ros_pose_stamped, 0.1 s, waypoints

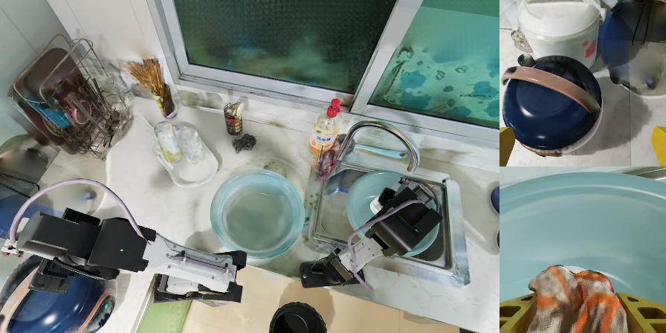R 242 -515 13, 59 -40 -70, -57 -82 -1, 46. L 41 420 395, 17 79 -60, 98 -21 0, 94. Camera -120 31 972, 49 -3 -87, -8 -100 -1
right_pose: {position: {x: 0.2424, y: -0.5154, z: 0.0129}, orientation: {x: 0.881, y: -0.277, z: 0.367, w: 0.112}}
right_gripper: {position: 0.0458}
left_pose: {position: {x: 0.0406, y: 0.4200, z: 0.3949}, orientation: {x: -0.694, y: -0.563, z: -0.349, w: 0.282}}
left_gripper: {position: 0.0939}

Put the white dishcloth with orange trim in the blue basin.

right_pose: {position: {x: 0.2427, y: -0.5157, z: 0.0133}, orientation: {x: 0.881, y: -0.282, z: 0.364, w: 0.112}}
right_gripper: {position: 0.0797}
left_pose: {position: {x: 0.0411, y: 0.4201, z: 0.3951}, orientation: {x: -0.694, y: -0.562, z: -0.352, w: 0.282}}
left_gripper: {position: 0.0940}
